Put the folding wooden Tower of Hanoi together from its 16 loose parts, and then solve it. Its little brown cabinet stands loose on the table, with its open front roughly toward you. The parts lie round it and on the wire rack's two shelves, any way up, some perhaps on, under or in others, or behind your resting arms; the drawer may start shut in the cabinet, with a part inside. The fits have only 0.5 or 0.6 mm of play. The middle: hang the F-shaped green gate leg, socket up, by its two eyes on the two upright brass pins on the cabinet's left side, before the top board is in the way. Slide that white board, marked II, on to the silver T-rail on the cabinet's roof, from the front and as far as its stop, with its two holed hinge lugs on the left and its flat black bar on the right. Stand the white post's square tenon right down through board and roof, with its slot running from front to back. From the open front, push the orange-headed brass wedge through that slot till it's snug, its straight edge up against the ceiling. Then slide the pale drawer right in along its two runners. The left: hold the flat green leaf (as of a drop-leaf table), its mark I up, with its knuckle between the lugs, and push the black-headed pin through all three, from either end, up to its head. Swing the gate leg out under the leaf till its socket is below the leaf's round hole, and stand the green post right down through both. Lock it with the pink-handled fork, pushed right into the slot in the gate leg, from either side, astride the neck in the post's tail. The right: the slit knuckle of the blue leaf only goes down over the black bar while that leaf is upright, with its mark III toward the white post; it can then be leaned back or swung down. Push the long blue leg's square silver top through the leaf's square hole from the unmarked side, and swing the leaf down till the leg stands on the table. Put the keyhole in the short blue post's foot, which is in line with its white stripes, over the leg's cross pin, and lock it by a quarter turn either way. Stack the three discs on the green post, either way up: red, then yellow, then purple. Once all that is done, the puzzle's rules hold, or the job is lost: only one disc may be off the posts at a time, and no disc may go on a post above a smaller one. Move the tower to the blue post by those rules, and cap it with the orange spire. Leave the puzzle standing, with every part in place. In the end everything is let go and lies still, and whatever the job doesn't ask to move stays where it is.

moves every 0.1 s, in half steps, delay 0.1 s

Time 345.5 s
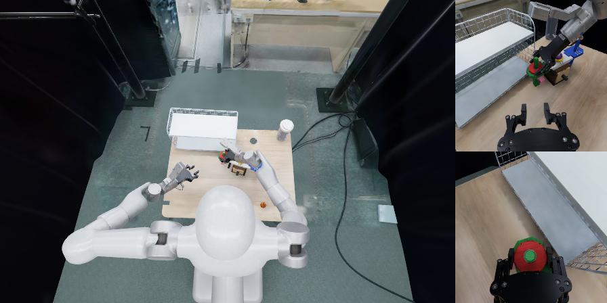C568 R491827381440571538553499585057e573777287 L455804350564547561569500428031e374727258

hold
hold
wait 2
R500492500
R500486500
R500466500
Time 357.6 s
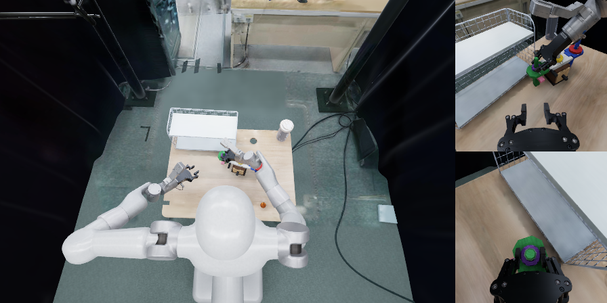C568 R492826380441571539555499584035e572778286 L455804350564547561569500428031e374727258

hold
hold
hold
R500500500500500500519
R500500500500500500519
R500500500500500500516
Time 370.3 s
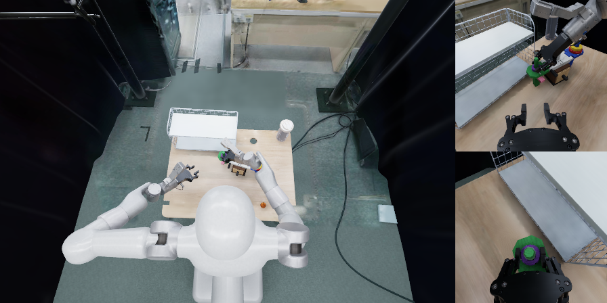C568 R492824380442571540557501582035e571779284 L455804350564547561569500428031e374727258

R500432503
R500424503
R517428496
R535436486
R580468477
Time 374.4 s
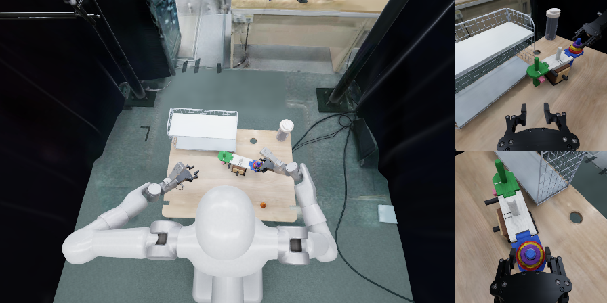C568 R543820364442570541557500582052e603770259 L455804350564547561569500428031e374727258

R518478487
R527470479
R538470468
R543474458
R548512433499492498500
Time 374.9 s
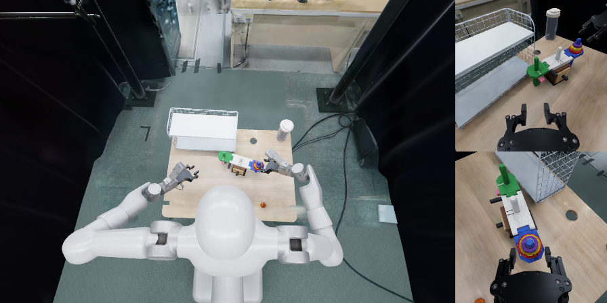C568 R550812359442570541557500582052e607766253 L455804350564547561569500428031e374727258

R550546410499488498500
R547572392495486497489
R539578385493484498489
R529580383494484500493
R525578381494486500500
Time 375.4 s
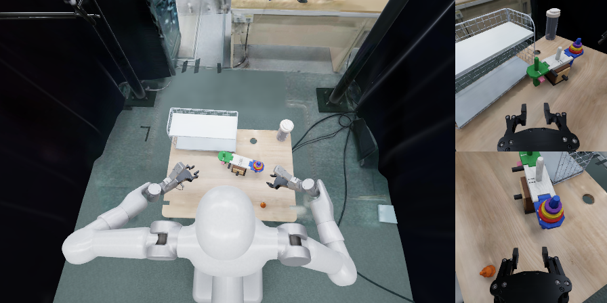C568 R559825336437570533545498589042e611758238 L455804350564547561569500428031e374727258

R515574382494486500500
R509570384496484498500e489486447
R495560402497486500500e486494459
R485548421497490503500
R483534452497492500500
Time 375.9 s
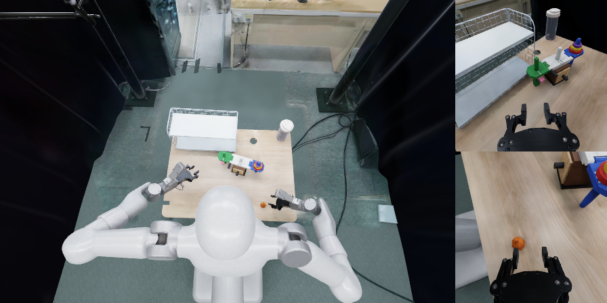C568 R560840312433570524533499594042e610754227 L455804350564547561569500428031e374727258

R483524477
R490510495
R497504500
hold
hold
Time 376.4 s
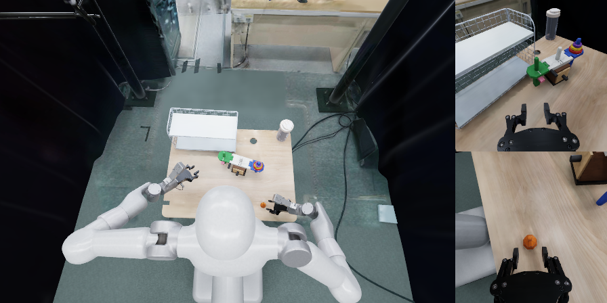C568 R558844309433571522531500595042e609755226 L455804350564547561569500428031e374727258

hold
R490510503
R481518506
R474524509
R471528512
R473524512
R478520511
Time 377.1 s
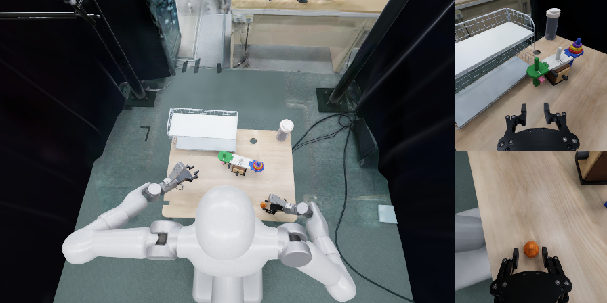C568 R552850310433571522531500595042e606759228 L455804350564547561569500428031e374727258

R485514507
R490508503
R497504503500502500460
R498502501498502501460
R500500500498500501472
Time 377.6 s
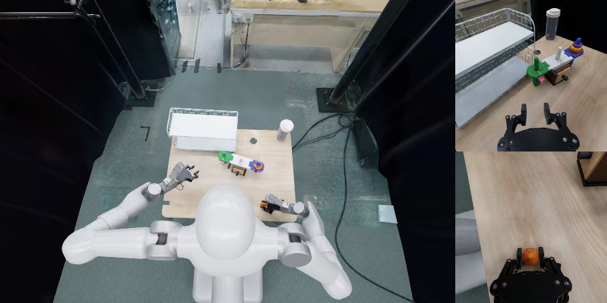C568 R550852311433571522532500595025e605762229 L455804350564547561569500428031e374727258

R500500500500500500477
R500500500500500500476
R499500498500500500476
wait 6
R500494500
R500488500
R503468500
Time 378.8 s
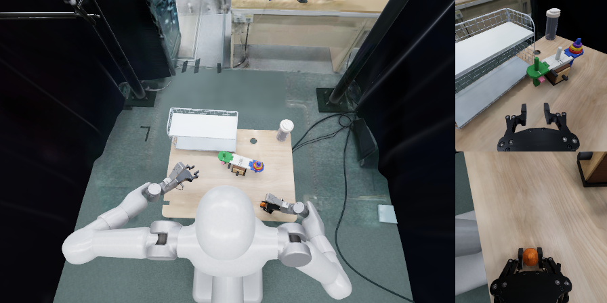C568 R550851311433571522532500595025e605761229 L455804350564547561569500428031e374727258

R503454500
R500442513500502500490
R498436525500504500490
R494428561502512499490
R490426587504518499490
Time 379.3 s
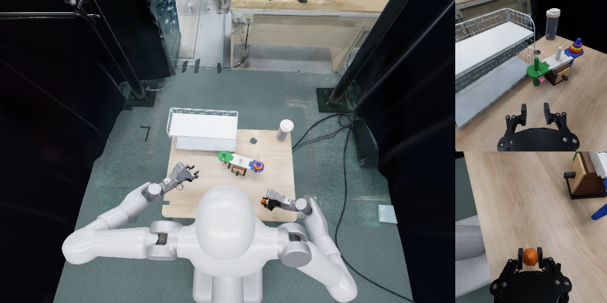C568 R549837317434571525537501593025e607759229 L455804350564547561569500428031e374727258

R486422607506520500490
R484422611506520500490
R482420615506520500490
R479422615504520502490e476546568
R479424615504518502490e474546577
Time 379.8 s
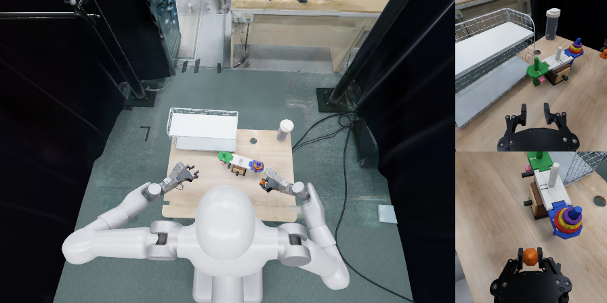C568 R546819342441572538554500584025e605765240 L455804350564547561569500428031e374727258

R477424614505518503490
R481440598504516502490
R482456584501514502490
R489482554501508502490
R493498535
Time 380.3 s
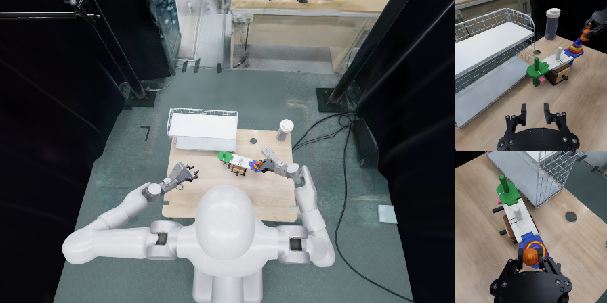C568 R542808363445570546564500577025e600772255 L455804350564547561569500428031e374727258

R498508513
R500502506
hold
hold
R501502502
R503506503
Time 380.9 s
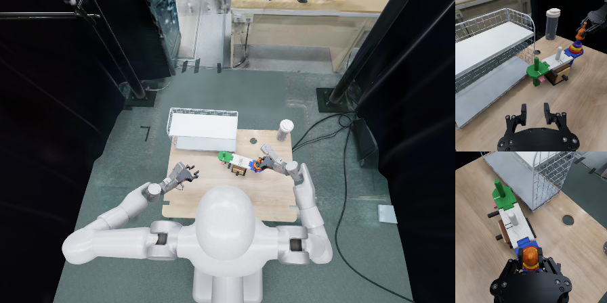C568 R542809365445570546564500577025e598773258 L455804350564547561569500428031e374727258

R501514502
R500518500
R499522498
R500524497
R500522497
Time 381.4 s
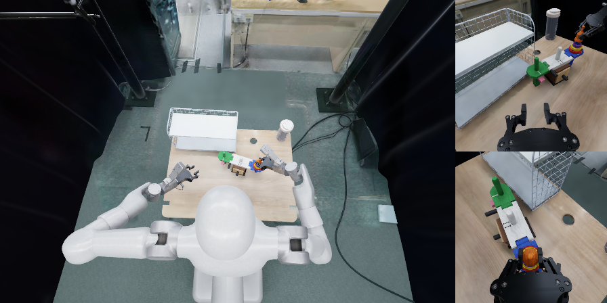C568 R542814365445570546564500577025e598774257 L455804350564547561569500428031e374727258

R500518497
R500512497
R500506497
R500502500
hold
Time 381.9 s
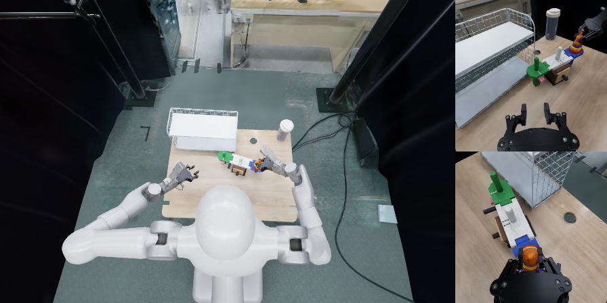C568 R542816365445570546564500577025e597774257 L455804350564547561569500428031e374727258

hold
hold
hold
R500500500500500500517
R500500500500500500517
R500500500500500500515
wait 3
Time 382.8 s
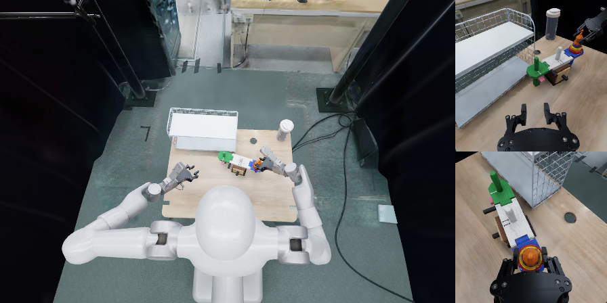C568 R542815365445570546564500577041e598773256 L455804350564547561569500428031e374727258

hold
R505496496
R508490494
R518478484
R526470478
R537470469
R543474464497500503500
R557504456500500513500
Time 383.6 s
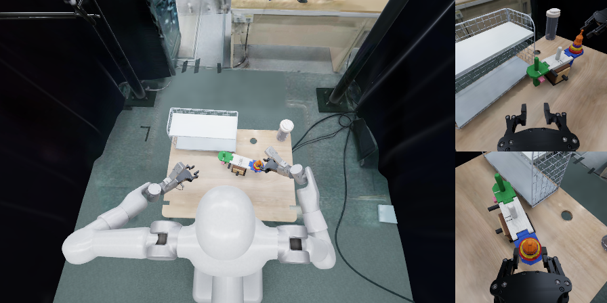C568 R548808360444569546564501577041e601771250 L455804350564547561569500428031e374727258

R569532454504502520500
R573548453506510519500
R570536462511514519500
R555516469516514515500
R546506477518516511500
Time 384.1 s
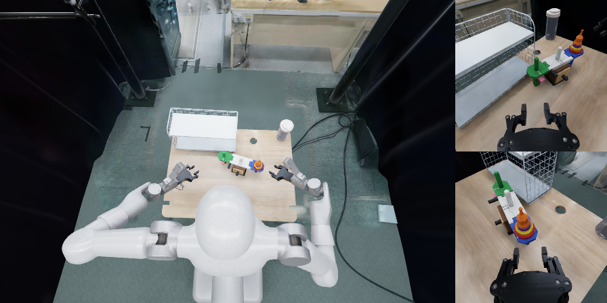C568 R564813352437553557568503573041e600769236 L455804350564547561569500428031e374727258

R528492484514512507500
R518490484507508505500
R506488492
R502498496
hold
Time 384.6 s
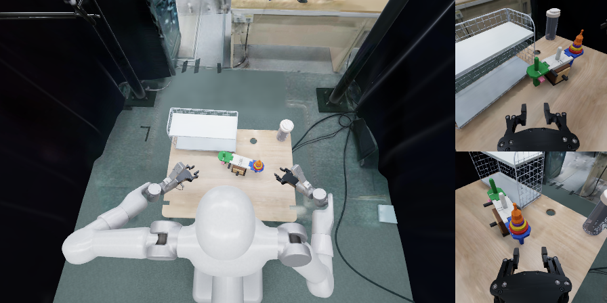C568 R568811349439547564572500569041e596769228 L455804350564547561569500428031e374727258

hold
hold
hold
hold
hold
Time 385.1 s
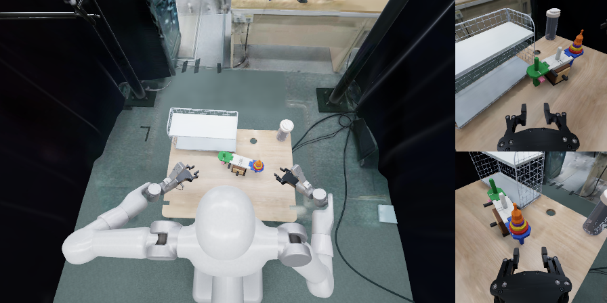C568 R569811349439547564573500569041e596769228 L455804350564547561569500428031e374727258

hold
hold
hold
hold
hold
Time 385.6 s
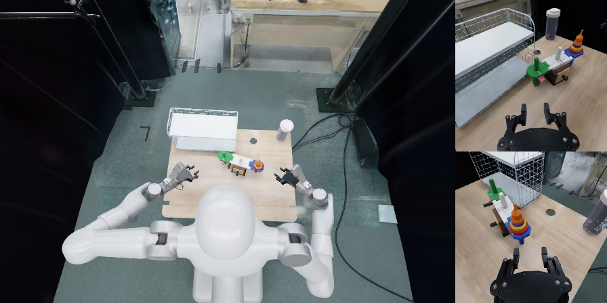C568 R569811349439547564573500569041e596769228 L455804350564547561569500428031e374727258

hold
hold
hold
hold
hold
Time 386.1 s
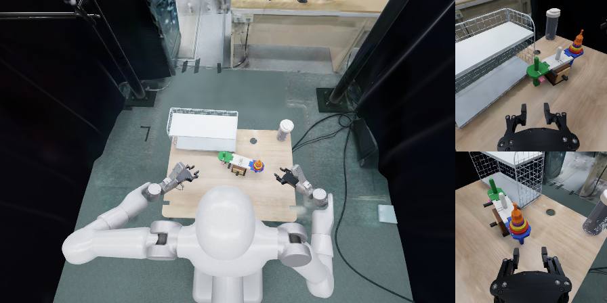C568 R569811349439547564573500569041e596769228 L455804350564547561569500428031e374727258

done
